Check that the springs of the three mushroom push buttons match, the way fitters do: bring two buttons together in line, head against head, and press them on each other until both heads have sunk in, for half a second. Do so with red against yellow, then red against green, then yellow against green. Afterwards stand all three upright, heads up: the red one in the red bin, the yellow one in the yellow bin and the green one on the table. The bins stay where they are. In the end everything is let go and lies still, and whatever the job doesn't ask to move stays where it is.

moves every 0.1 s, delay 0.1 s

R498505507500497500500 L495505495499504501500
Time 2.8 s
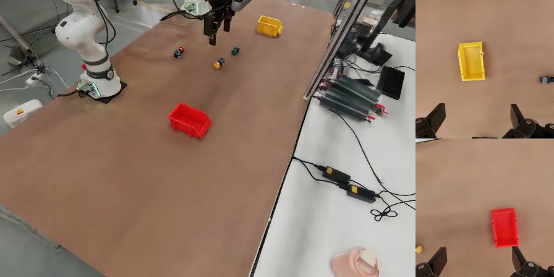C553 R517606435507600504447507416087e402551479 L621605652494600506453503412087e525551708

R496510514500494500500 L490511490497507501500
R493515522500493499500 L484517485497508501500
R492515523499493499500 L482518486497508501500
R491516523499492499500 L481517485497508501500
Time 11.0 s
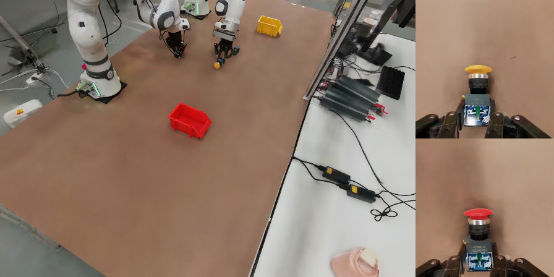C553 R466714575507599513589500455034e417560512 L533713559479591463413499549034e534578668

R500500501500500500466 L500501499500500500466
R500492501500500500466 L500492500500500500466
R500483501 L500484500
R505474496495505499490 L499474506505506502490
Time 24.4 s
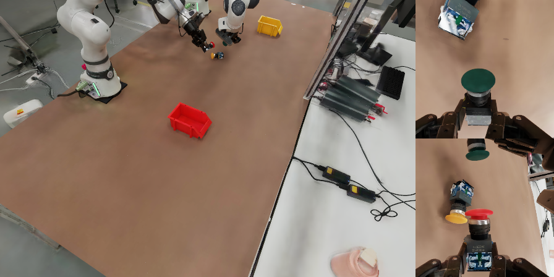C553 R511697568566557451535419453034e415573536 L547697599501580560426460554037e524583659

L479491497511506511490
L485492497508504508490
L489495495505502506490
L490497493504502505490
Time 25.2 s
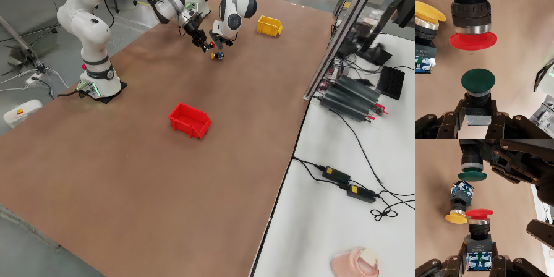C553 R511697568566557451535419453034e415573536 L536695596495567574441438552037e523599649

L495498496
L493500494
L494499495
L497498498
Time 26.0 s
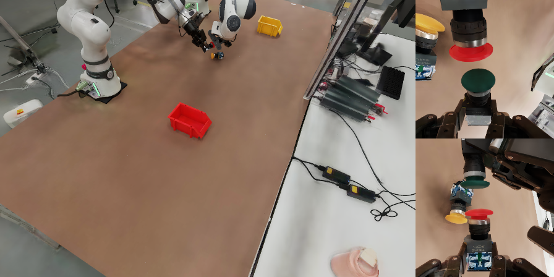C553 R511697568566557451535419453034e415573536 L534694595494566575443436551037e522603648

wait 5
R501500504 L499500497
R502500508 L498501494500499500490
R502500507 L498501494
R502501504500501500490 L498502496
R503501502 L497501497
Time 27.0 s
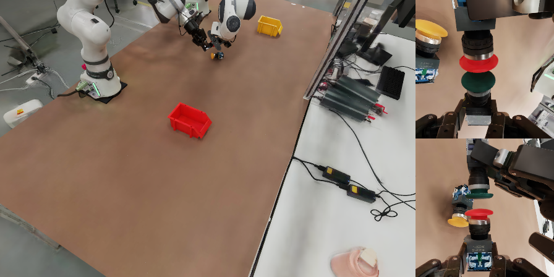C553 R511696570566557451535419453034e415574537 L534694593493566575443436551037e521605647

R505500504 L496501497
R505501504 L496501497
R505501504 L497502496
R504501503 L497501496
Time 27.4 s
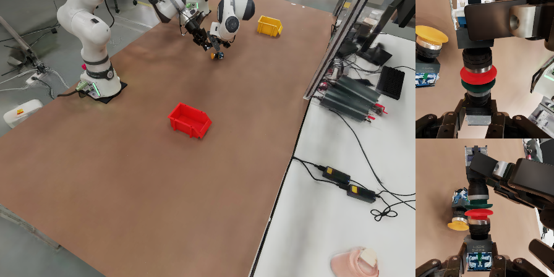C553 R513696571566557451535419453034e416574537 L532694592493566575443436551037e520607646

R504501504 L496501496
R504500504 L495501496
R503500504 L497501498
R503501503 L498501498
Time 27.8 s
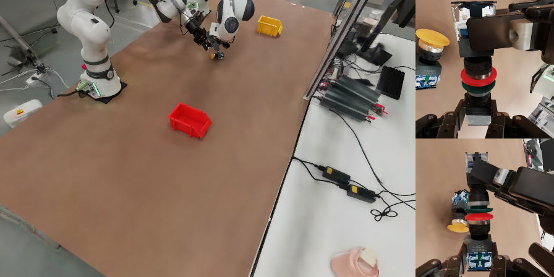C553 R513696572566557451535419453034e416575538 L532694591493566575443436551037e519608646

R502501502 L498501499
R502501502 L498501499
R502501502 L498501499
R502501502 L498501499
R502501502 L498501499
R502500501 L498500499
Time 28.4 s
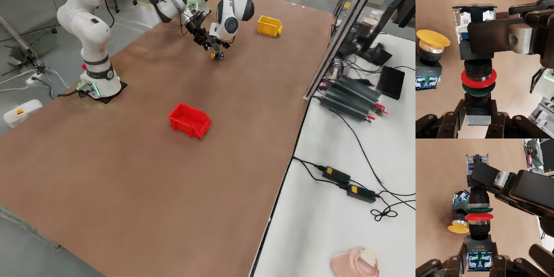C553 R514696572566557451535419453034e416575538 L532694591493566575442436551037e520608646

L498500499
L498500499
L498500499
L498500499
L498500499
L498500499
L498500499
L498500499
R494500495 L505499506
R487501489 L512498512
R484501485504503500490 L516498516498496501490
R486501486508505500490 L516499515496493503490
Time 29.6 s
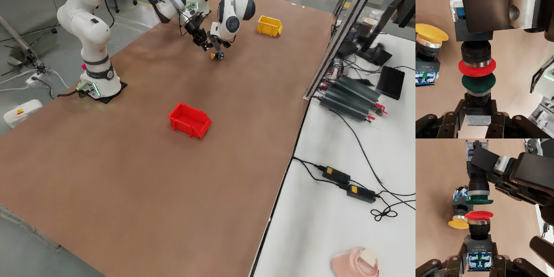C553 R511697570565557451534419452034e416574537 L534694593492566574442436551037e522604648

R492502488512508500490 L510503516493488505490
R494504487515510500490 L506506519492485506490
R496505487516510501490 L504507521492484507490
R498504487516510501490 L504507521494485508490
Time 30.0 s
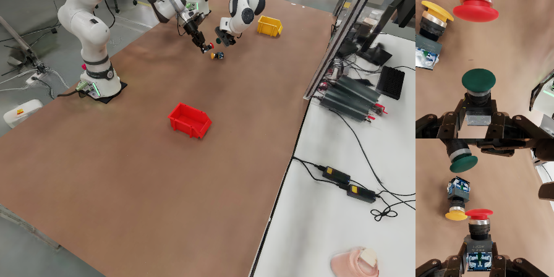C553 R509698566560566455527430434034e415570532 L537695598473572564438436546037e530592656

R498505487516512501490 L502508518495485508490
R498506488515512501490 L501508518495484508490
R497505489514512502490 L502507519496484509490
R497505488514513502490 L503506520496485510490
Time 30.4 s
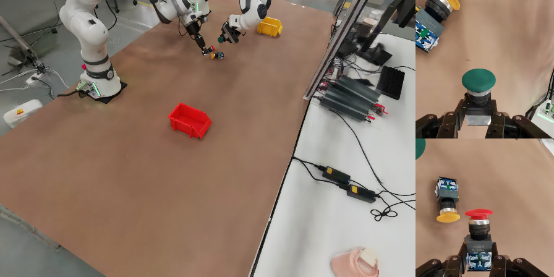C553 R510700562552576462515448416034e417567526 L537698605451572549436432535037e538584666

R498504487514513503490 L503507518497485511490
R498505488514513503490 L502507518498485511490
R497505488513514503490 L502506519499486512490
R496505489513514503490 L502506518499487512490
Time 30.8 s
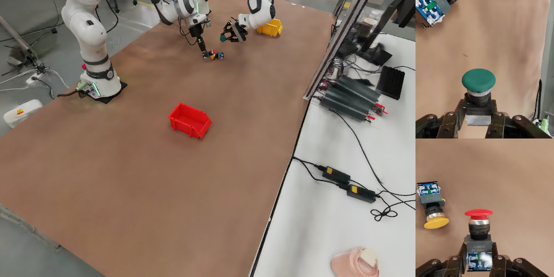C553 R511701557542585469499467406034e419565521 L538700612430563532441423524037e546582673

R496506490512514504490 L502506517500487513490
R497506489512515505490 L502507517501487514490
R497507490512515505490 L502505515502488515490
R496508493512515505490 L502504513502488515490
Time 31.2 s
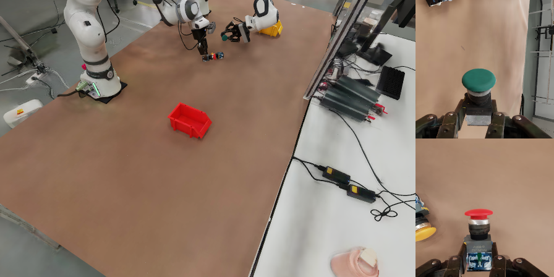C553 R511704553532592477479483404034e421564517 L538702618414548516454412512037e553585679

R495511494511515505490 L502502508501493509490
R496511497510515506490 L502501505500497504490
R497514500510515506490 L500499502
R497515501509515507490 L499499502
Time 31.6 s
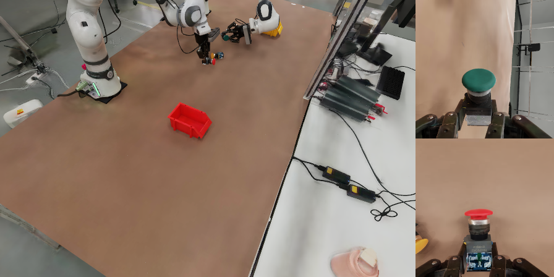C553 R511707551521597486458496409034e424565513 L538703620407537508464407507037e559589682

R497515501506508504490 L501501504
R497514500502502502490 L502501504
R496510501 L502501504
R496508499 L501501503
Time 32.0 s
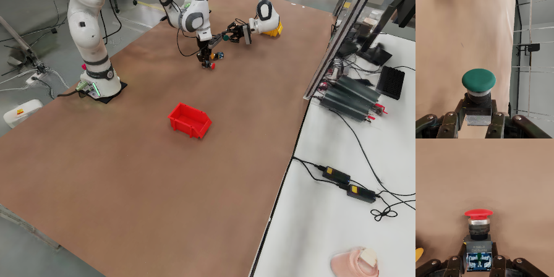C553 R510713551515598491449500414034e428568512 L538703620407537508464407507037e558589682

R499503499 L500501502
R498502499
R498503499500501500536
R498503499500501500536
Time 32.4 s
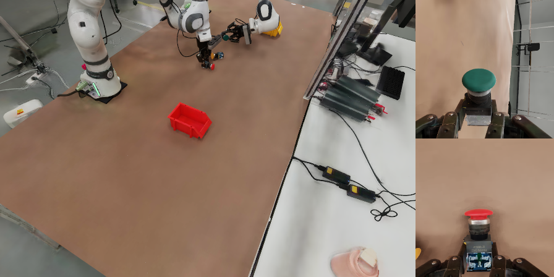C553 R510714551515598491449500414034e429569513 L538703620407537508464407507037e558589682

R498503499500501500536
R498501499500500500528
R499499499500500500520
R499499499500500500512
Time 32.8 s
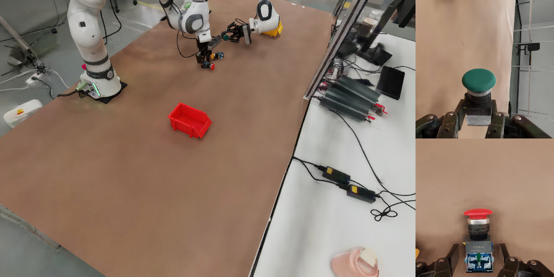C553 R510715551515598491449500414062e429569513 L538703620407537508464407507037e559589682

R498491500
R497483502
R496472505499495501500
R498468508499489503500
